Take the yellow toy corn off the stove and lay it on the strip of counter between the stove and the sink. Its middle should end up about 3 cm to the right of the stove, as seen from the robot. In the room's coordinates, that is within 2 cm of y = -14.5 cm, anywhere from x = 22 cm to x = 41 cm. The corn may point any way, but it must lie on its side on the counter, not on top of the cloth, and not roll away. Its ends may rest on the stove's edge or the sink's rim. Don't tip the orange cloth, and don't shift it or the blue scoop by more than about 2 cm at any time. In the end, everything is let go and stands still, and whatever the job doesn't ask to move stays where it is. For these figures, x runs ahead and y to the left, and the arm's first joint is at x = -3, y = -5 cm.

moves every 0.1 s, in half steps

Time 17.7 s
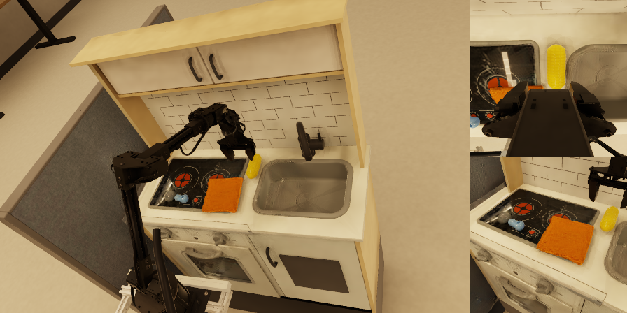C543 R448676422500600501405500530055

R490488503
R490488503
R490488503
R492492501
R496494502
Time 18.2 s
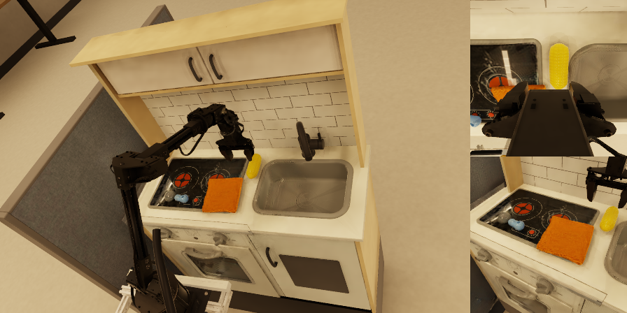C543 R447676422500600500404500529055

R499494502
R499494502
R500496500
hold
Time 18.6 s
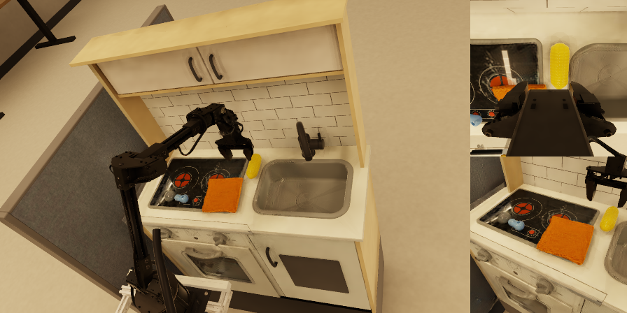C543 R447675422500600500404500529055

hold
hold
hold
hold
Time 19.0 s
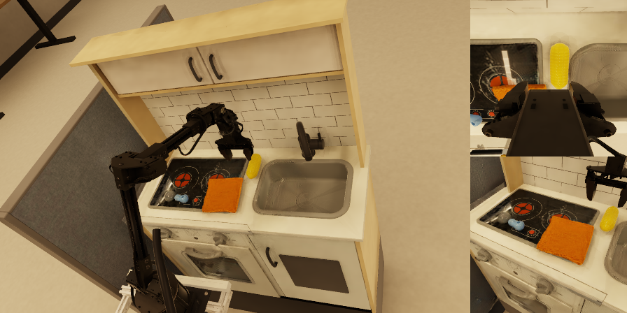C543 R447675422500600500404500529055

hold
hold
hold
hold
